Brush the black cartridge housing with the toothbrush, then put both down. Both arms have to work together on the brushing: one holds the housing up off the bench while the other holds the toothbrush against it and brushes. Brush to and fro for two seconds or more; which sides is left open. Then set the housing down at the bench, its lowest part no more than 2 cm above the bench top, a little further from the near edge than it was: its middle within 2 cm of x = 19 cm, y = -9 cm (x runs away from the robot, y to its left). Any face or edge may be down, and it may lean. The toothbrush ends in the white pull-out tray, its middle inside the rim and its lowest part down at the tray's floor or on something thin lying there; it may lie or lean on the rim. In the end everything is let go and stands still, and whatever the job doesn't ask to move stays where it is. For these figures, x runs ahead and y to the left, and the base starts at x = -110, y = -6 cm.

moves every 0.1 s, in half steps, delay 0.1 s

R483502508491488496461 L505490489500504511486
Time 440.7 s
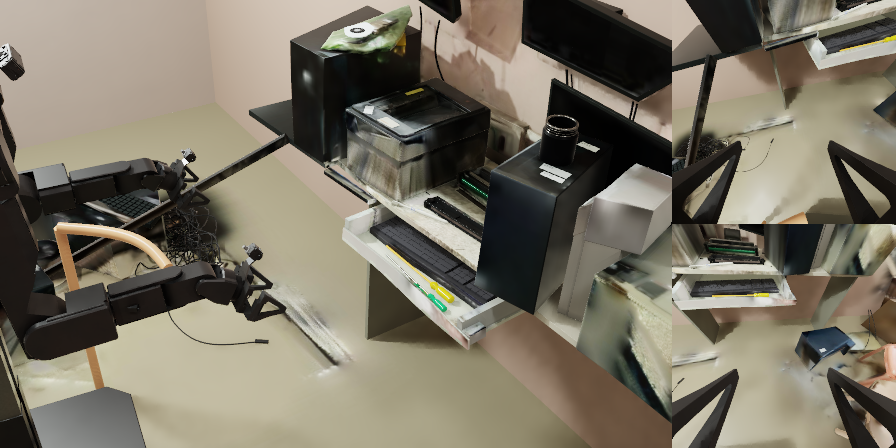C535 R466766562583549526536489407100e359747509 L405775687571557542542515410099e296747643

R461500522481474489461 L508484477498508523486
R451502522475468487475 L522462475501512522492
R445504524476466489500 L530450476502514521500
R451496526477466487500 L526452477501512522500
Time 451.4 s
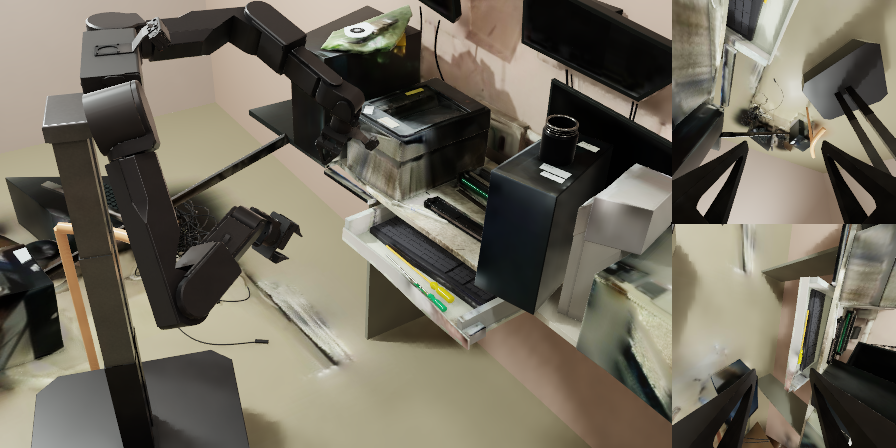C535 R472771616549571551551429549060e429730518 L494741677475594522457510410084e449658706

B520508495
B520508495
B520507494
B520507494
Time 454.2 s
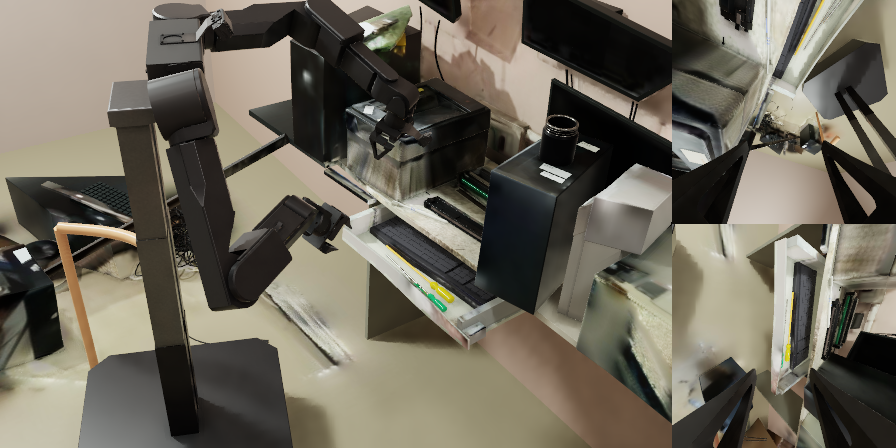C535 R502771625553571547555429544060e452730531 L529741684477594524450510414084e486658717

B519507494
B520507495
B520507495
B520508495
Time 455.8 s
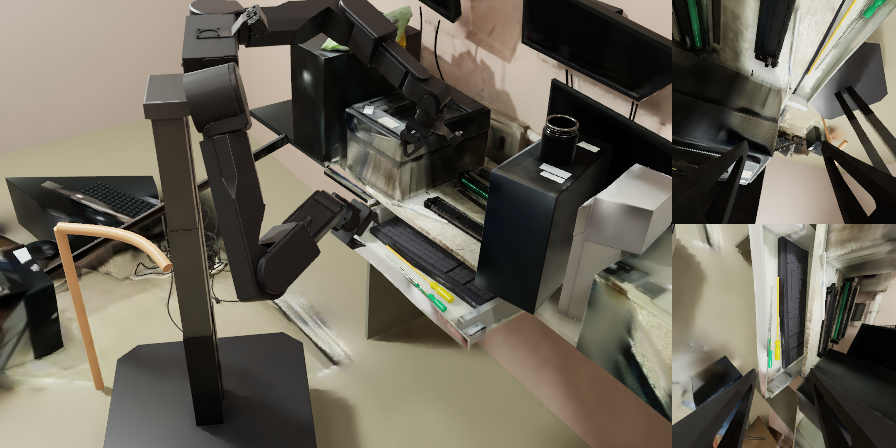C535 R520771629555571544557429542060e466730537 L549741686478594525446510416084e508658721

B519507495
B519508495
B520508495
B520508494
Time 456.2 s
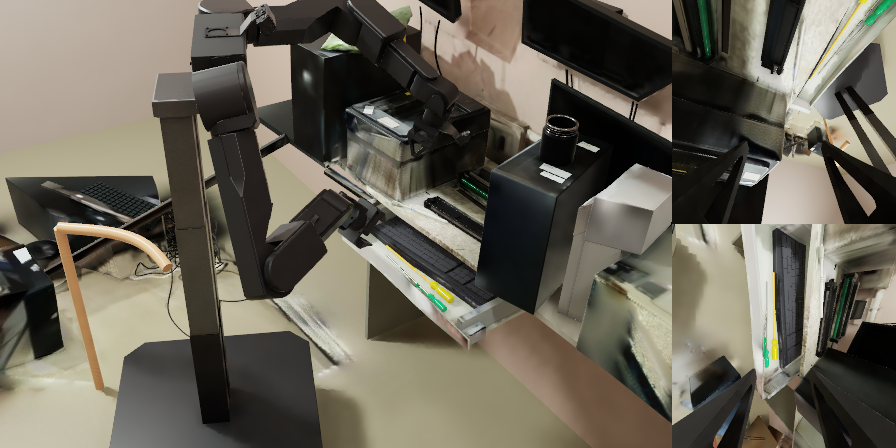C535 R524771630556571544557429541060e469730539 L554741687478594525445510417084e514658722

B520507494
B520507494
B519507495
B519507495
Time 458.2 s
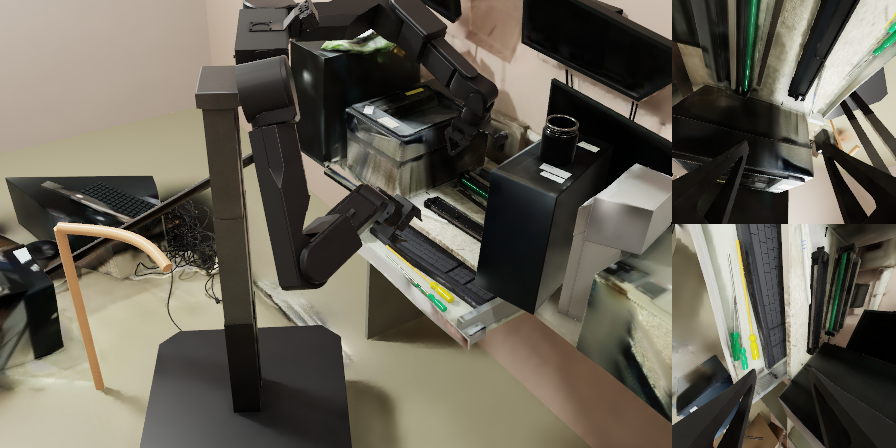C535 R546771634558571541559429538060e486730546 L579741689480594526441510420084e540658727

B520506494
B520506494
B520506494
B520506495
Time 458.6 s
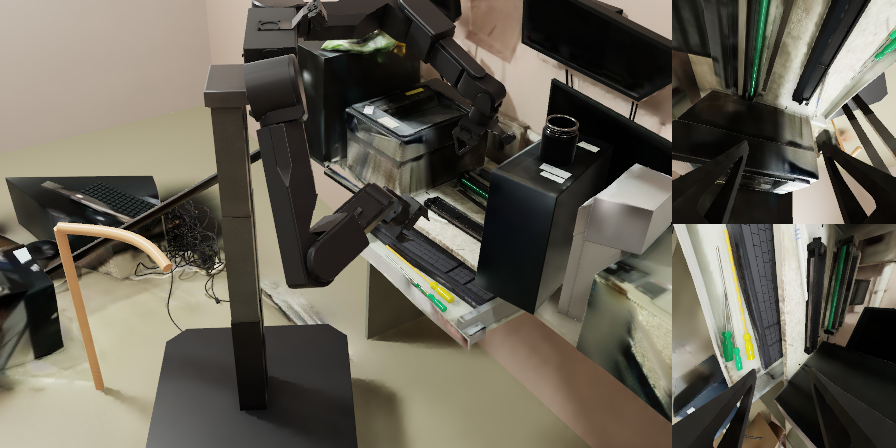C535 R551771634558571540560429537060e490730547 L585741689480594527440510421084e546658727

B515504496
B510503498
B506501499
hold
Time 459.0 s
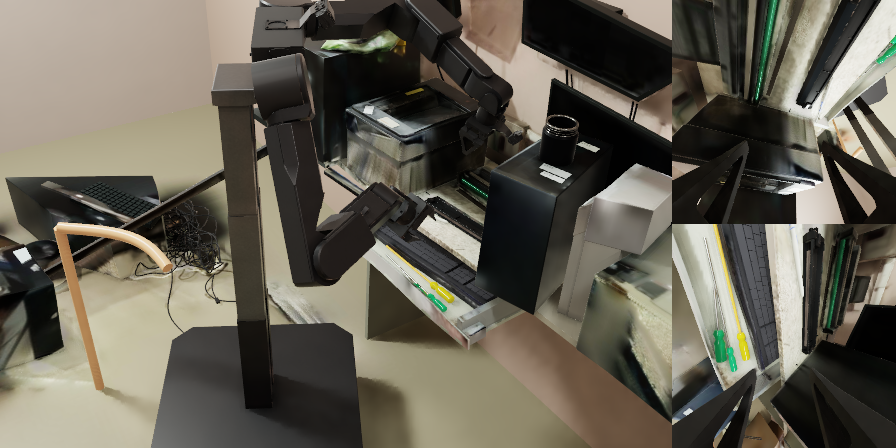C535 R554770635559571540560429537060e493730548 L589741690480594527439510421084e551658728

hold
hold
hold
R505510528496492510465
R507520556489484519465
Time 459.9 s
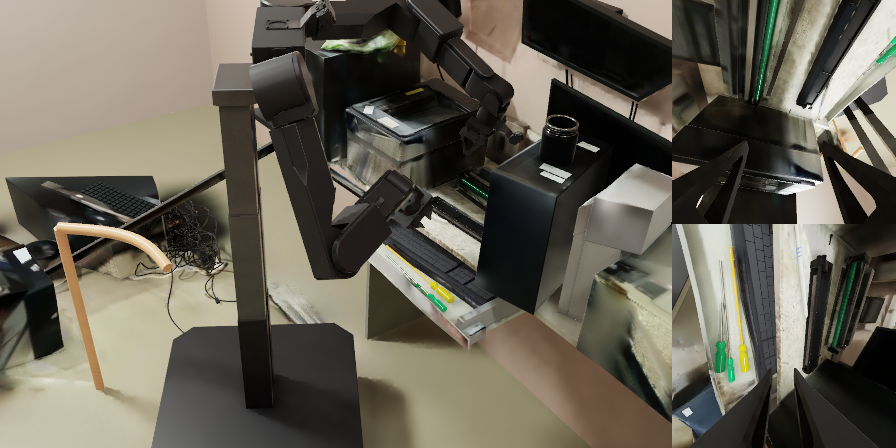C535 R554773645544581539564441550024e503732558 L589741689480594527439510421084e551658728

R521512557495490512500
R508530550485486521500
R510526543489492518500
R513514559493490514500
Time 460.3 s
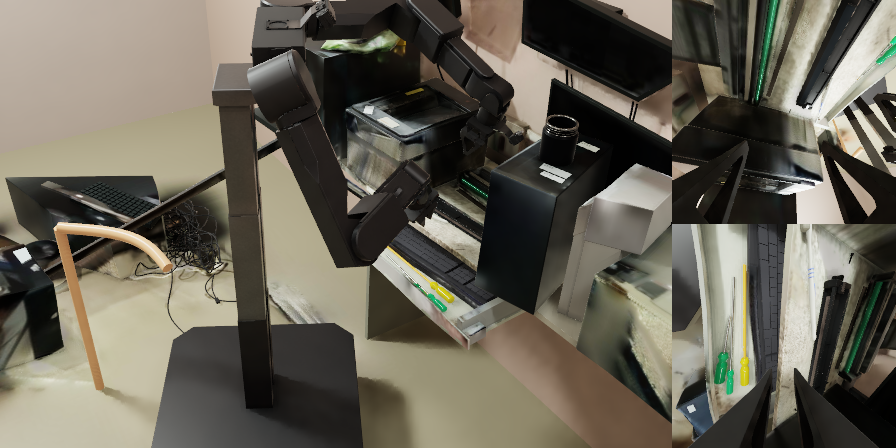C535 R556777655531588537565452558024e513733570 L589741689480594527439510421084e551658728

R505528554485484521500
R512526539487490515500
R514514549493492514500
R504524538489490518500e558466551
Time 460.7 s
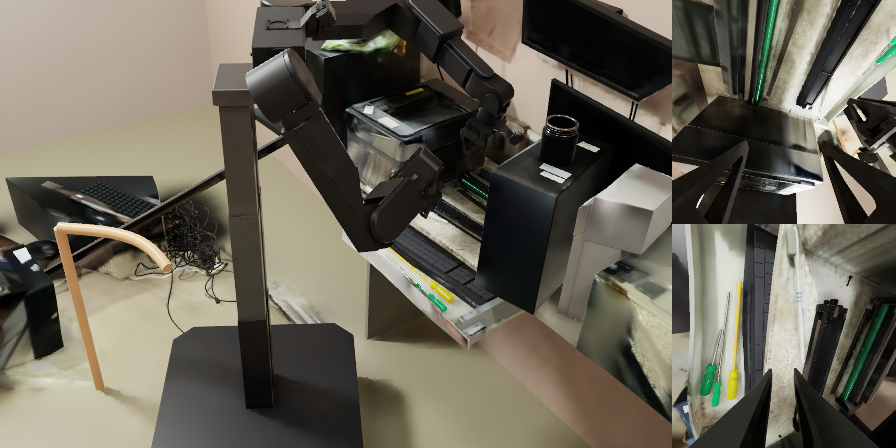C535 R558779665520592534564461566024e522731582 L589741689480594527439510421084e551658728

R506530536485490517500e561458557
R517514523490494506500
R509514518492496508500
R499520516491494512500
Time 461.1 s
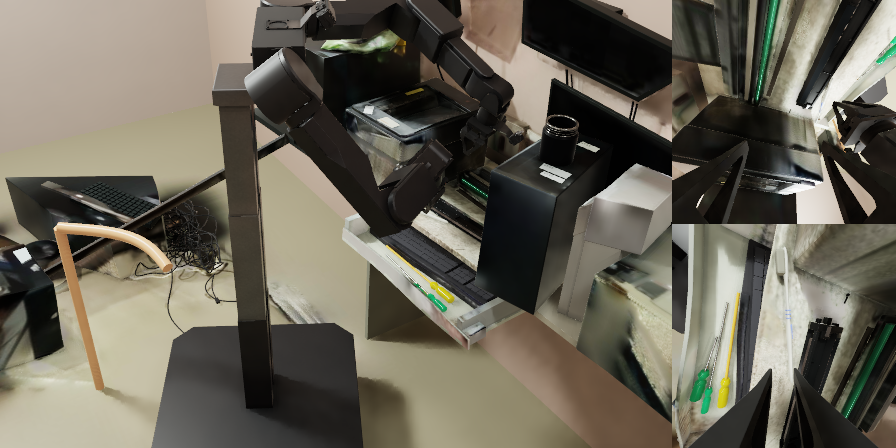C535 R559781673509595531563471572024e532724591 L589741689480594527439510421084e551658728

R501518522492494510500
R511506521494496504500
R509508512494498504500e531468523
R504514508494498506500e531468522
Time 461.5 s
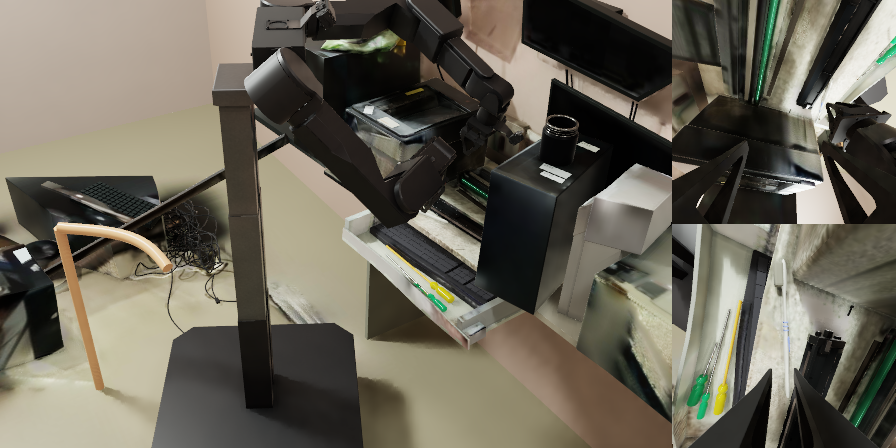C535 R558783677501596529561477575024e536721597 L589741689480594527439510421084e551658728

R512512503492496502500
R510510508494498504500
R501508512496498504500
R504506506
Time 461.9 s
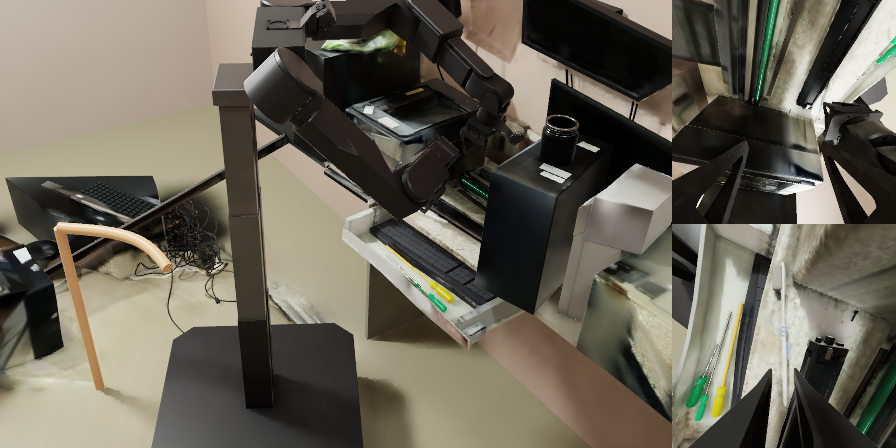C535 R558784679497597526560481577024e540717600 L589741689480594527439510421084e551658728

R506504498e510488504
R506504494e510488502
R508504492
R508504494
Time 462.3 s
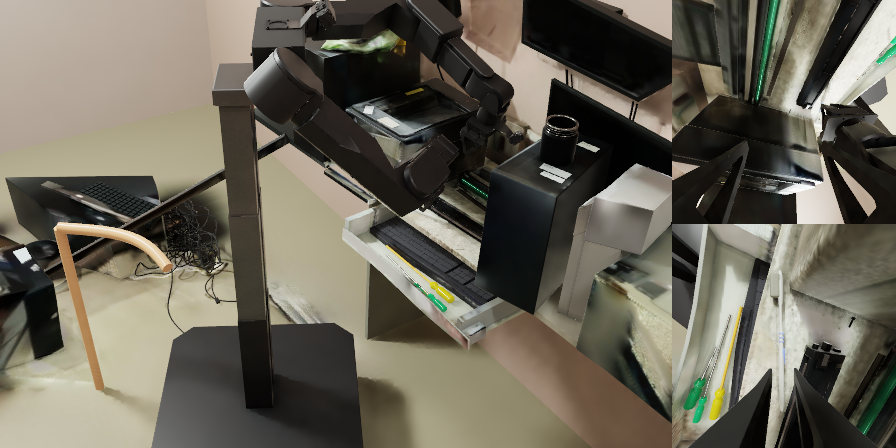C535 R558784680497597526560481578024e541716602 L589741689480594527439510421084e551658728

R506504494
R502502498
hold
hold
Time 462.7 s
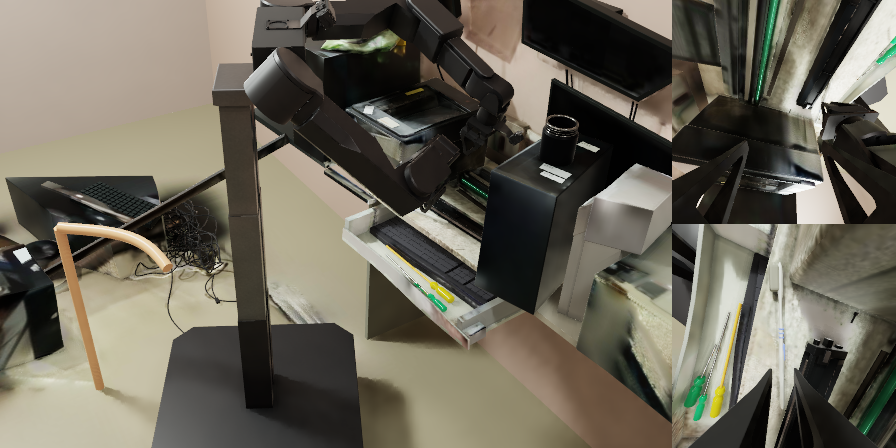C535 R559785679497597525560482578024e541715602 L589741689480594527439510421084e551658728

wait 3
R500508502
R500516502
R500518500498498500500
R498510502
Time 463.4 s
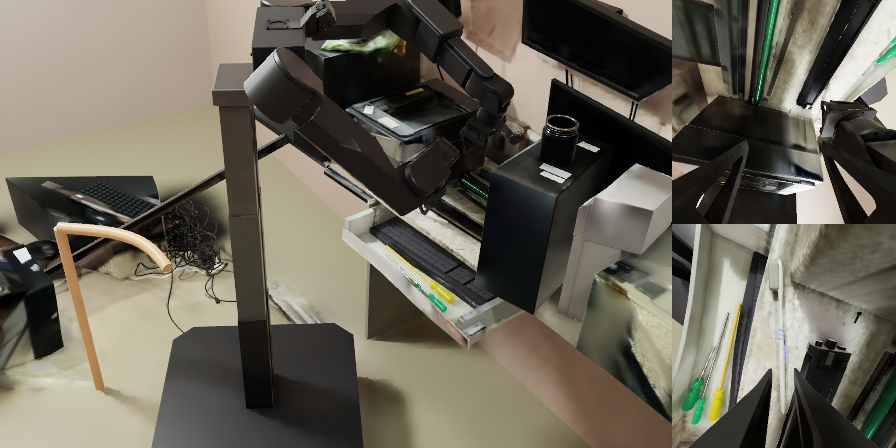C535 R559787679497597525560482578024e541715602 L589741689480594527439510421084e551658728

R500508506
R498510510
R498514508
R498512508e508490510
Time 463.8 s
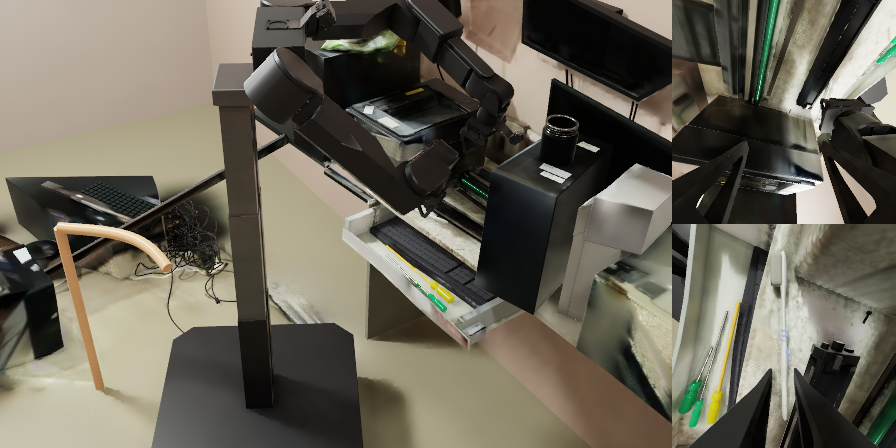C535 R559789679497597525560482578024e542715603 L589741689480594527439510421084e551658728

R496506506e508490508
R496506502
R496504502
R496504502
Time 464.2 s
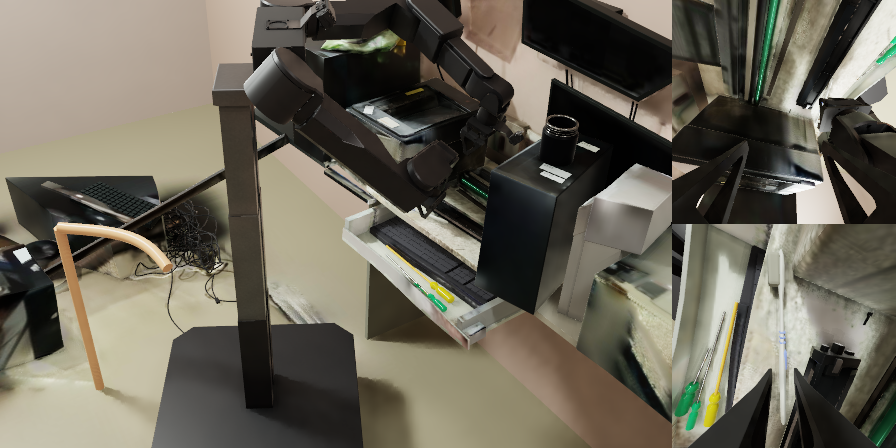C535 R559790680497597525560482578024e543713604 L589741689480594527439510421084e551658728

R496504502
R496504502
R496504502
R496504502
R496502502500498500476
R496502502500498500476
R500500502500498500490
R500500502500498500495
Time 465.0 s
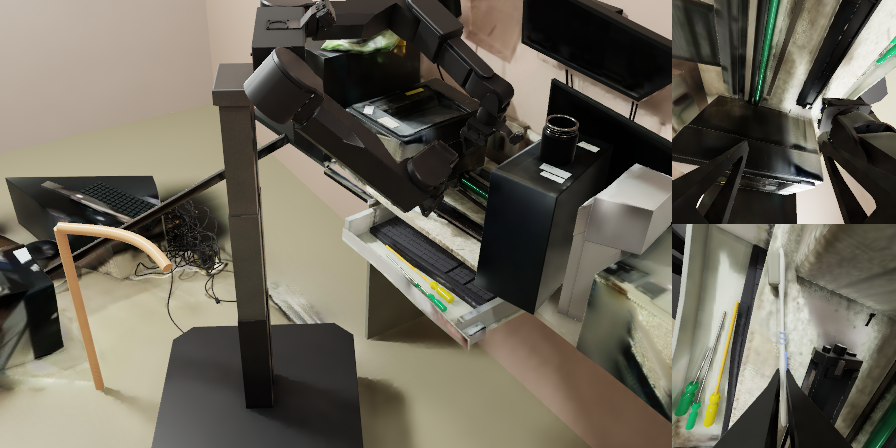C535 R559790680497597525559482578006e543713604 L589741689480594527439510421084e551658728

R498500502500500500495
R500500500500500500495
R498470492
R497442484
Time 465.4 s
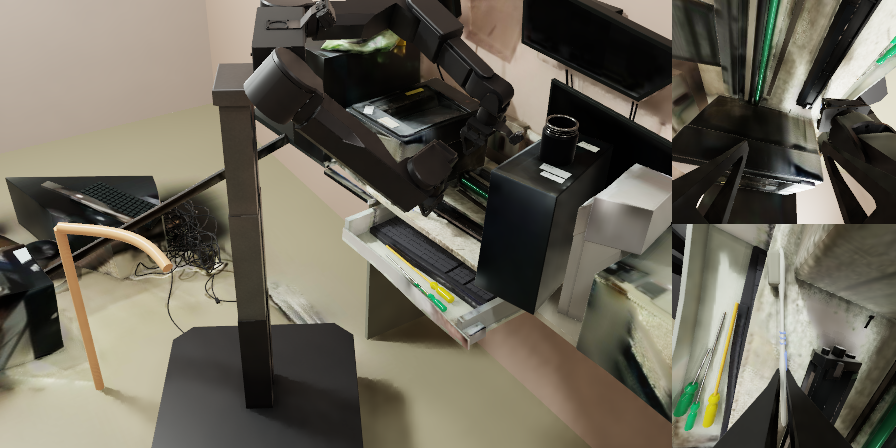C535 R559790679497597523559483579006e543713604 L589741689480594527439510421084e551657728

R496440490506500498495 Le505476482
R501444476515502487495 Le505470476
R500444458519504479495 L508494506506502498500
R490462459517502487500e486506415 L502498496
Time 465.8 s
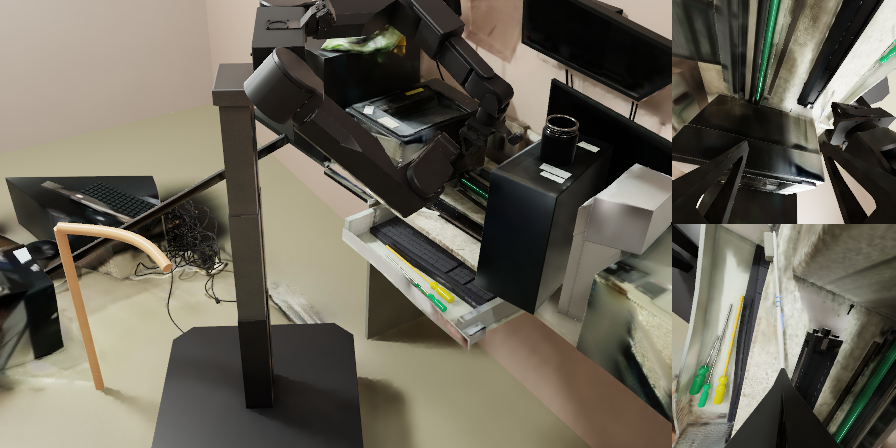C535 R560780675504597525559477578000e542714596 L589741690481594528439510422084e552655726

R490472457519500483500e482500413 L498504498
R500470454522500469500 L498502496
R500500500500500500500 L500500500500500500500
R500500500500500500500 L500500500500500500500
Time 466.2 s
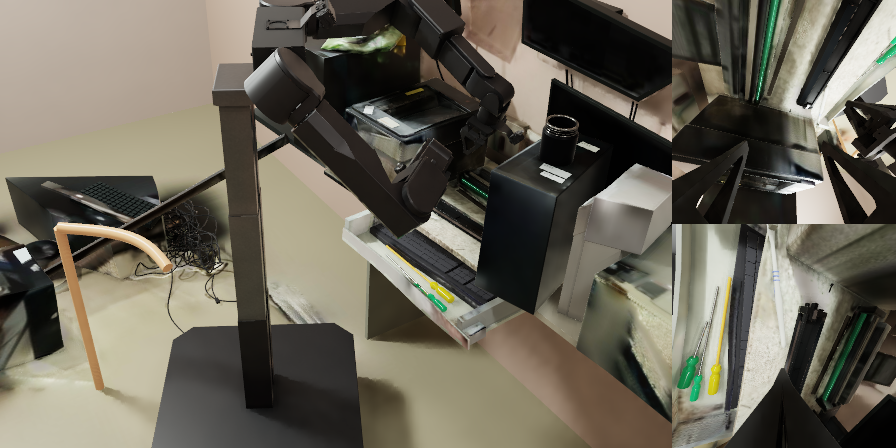C535 R561775666517592534557462573000e538715581 L589741690480594527439510421084e552654725

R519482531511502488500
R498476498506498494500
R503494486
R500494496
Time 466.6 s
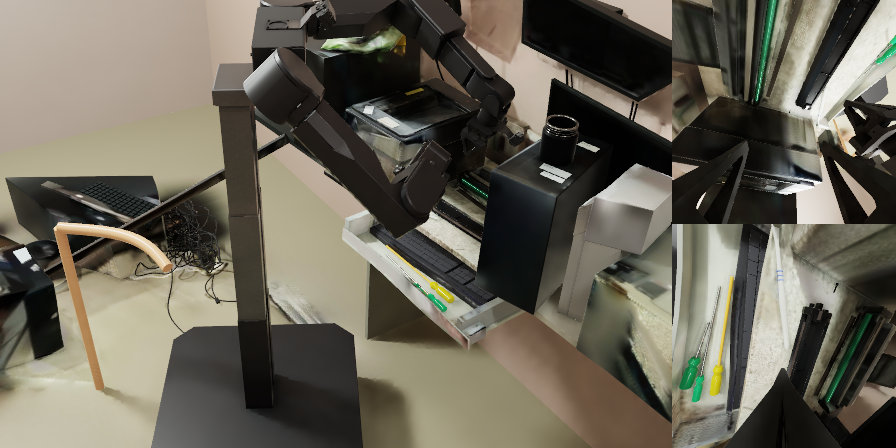C535 R562775668520592535557460572000e538715581 L589741688480594527438510422084e552654724

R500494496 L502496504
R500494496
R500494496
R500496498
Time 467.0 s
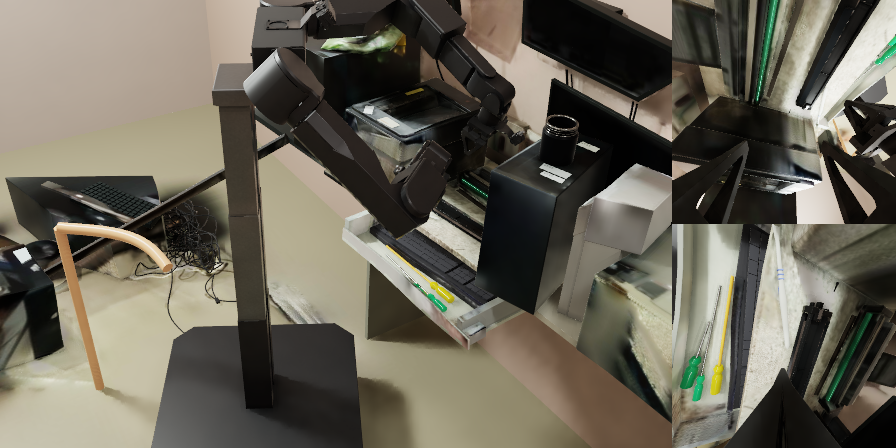C535 R562775668520592535557460572000e538715581 L590740688481594527439510422084e552654724

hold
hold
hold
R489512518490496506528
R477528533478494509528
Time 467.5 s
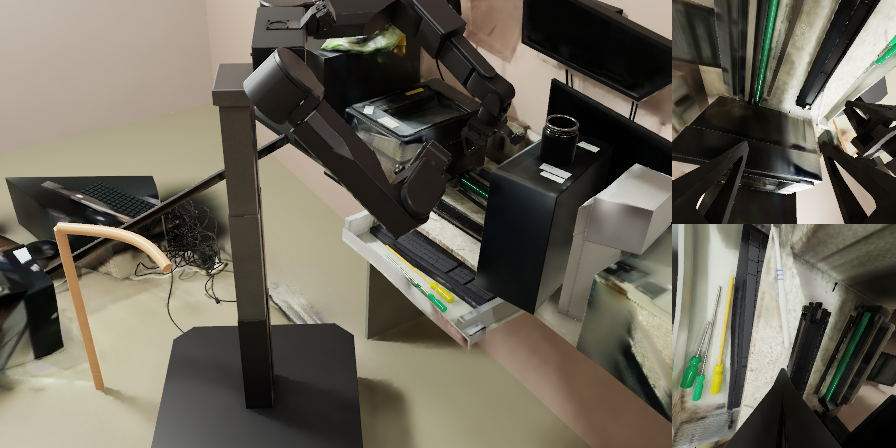C535 R562775668520591536557460572000e538715580 L590741689480594527439510422084e552654724

R476530555476494509521
R478526553480494511500
R489528530482498507500
R502522510486500503500
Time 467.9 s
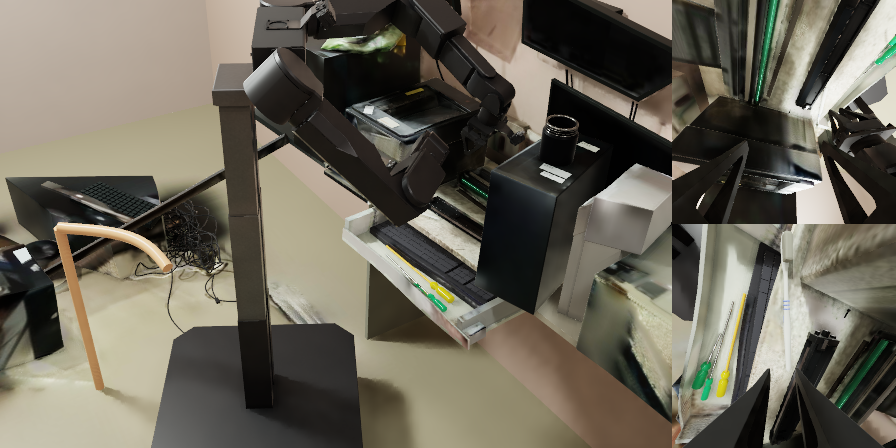C535 R556779676512597523555475580028e539717595 L590741688480594527439510422084e552654724

R498520508488500503500e515482533
R495516512488498503500e518478537
R499512518488496501500
R495512518490498502500
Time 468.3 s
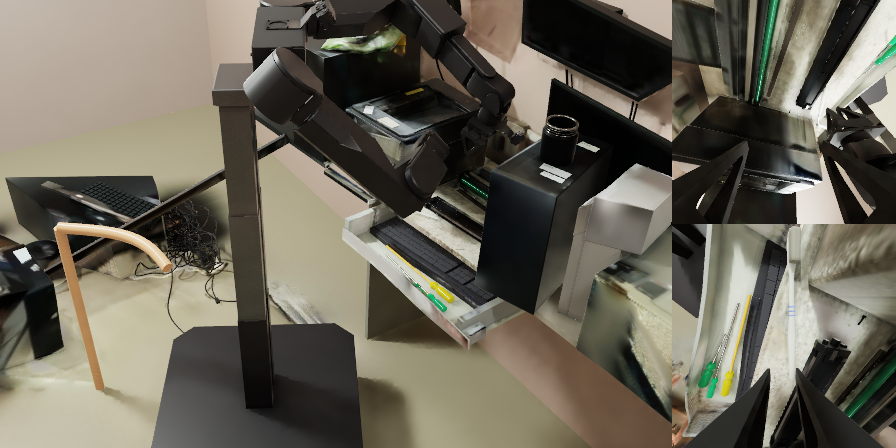C535 R555782677508598516555482581028e541715600 L590741689480594527439510422084e552654724

R493516512490498502500
R494516510490498504500e511482532
R493516512490498504500e512478537
R506510508490498498500
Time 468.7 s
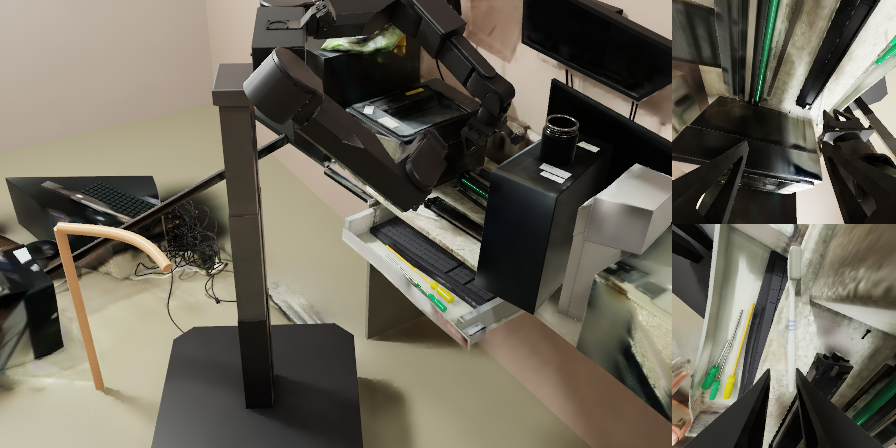C535 R552784680505599511555488583028e542714606 L590741689480594527439510422084e552654724

R506506504
R500506502
R502506500
R502506500
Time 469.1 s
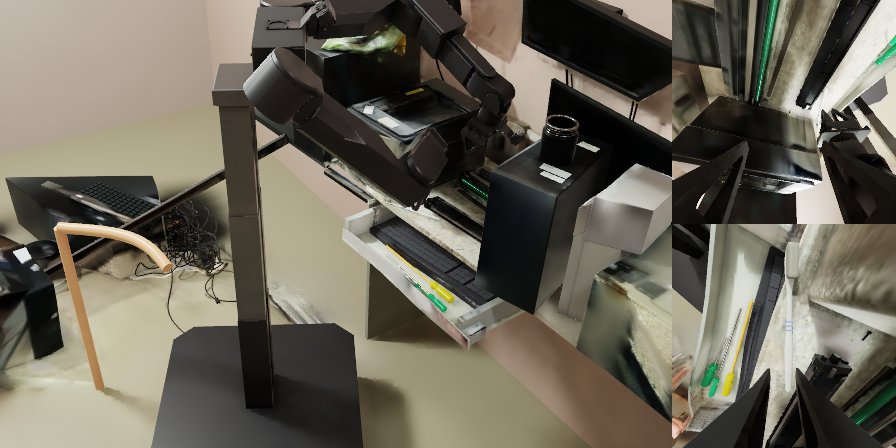C535 R553784680506599509554489583028e543712608 L590741689480594527439510422084e552654724

R502504502
hold
R500500504
hold
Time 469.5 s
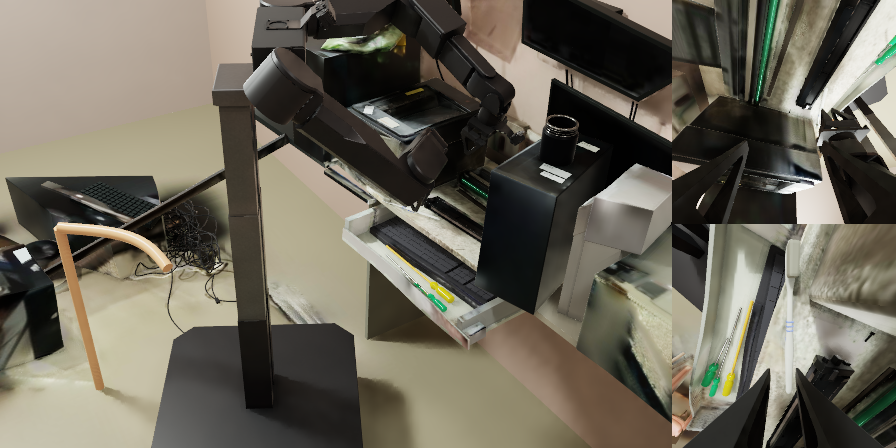C535 R553784680506600508554490583028e543712609 L590741689480594527439510422084e552654724

hold
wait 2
R498508508
R497516514
R495514516
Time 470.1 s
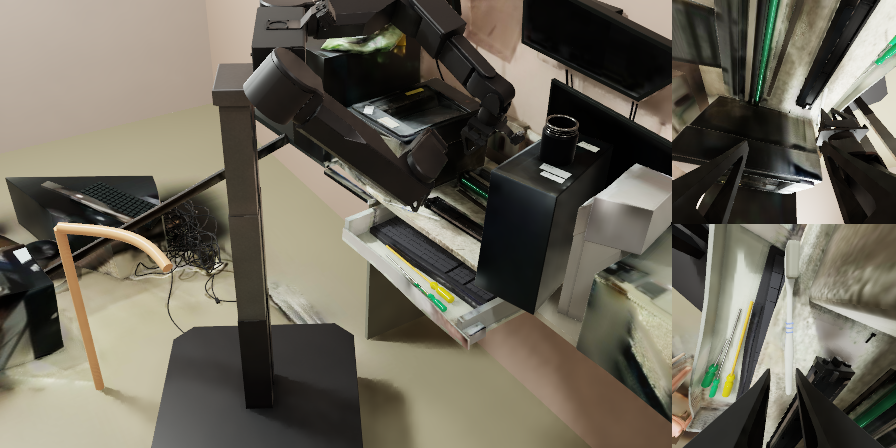C535 R553785681505600508555491583028e543712610 L590741689480594527439510422084e552654724

R495514512500500502500
R498518506e503490516
R498518504e503490516
R500510502
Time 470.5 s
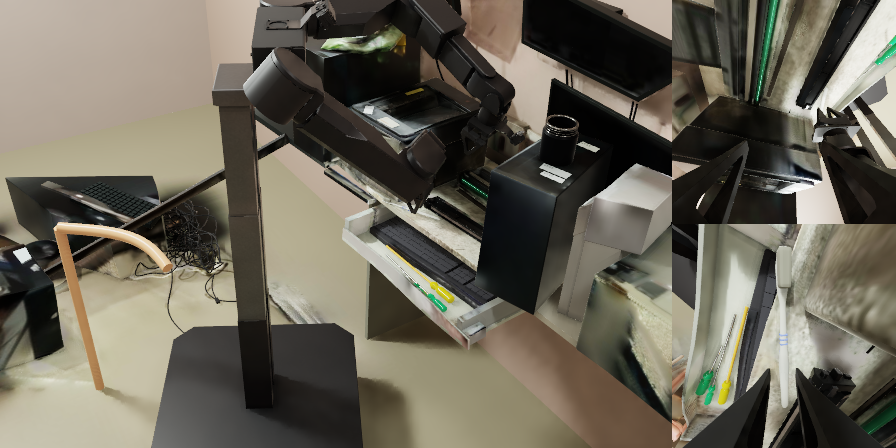C535 R553788683505600508555491583028e543711613 L590740689480594527439510422084e552654724

R500508506
R498512504
R500514502
R498510500
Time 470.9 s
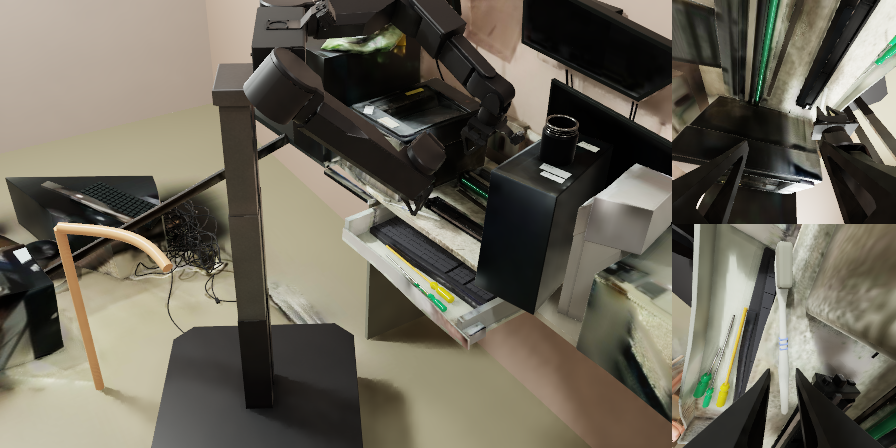C535 R553790684504600508555491583028e543710614 L590740689480594527439510422084e552654724

R498508500
R500506498
R500508498
R498508500
R498508498
R500506500
R500506498
R500508498498500500472
R498508498498500500472
